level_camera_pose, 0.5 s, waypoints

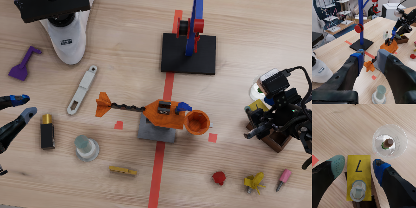R 219 838 275, -31 80 51, 86 1 52, 43. L -211 640 211, 83 10 54, 54 0 -84, 17. Camera 910, 0 95 32, 100 0 0
R555710319469580551586501552043 L447660303583510554554500416017

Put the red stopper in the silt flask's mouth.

R558699313468580551585501552044 L447660303583510554554500416018
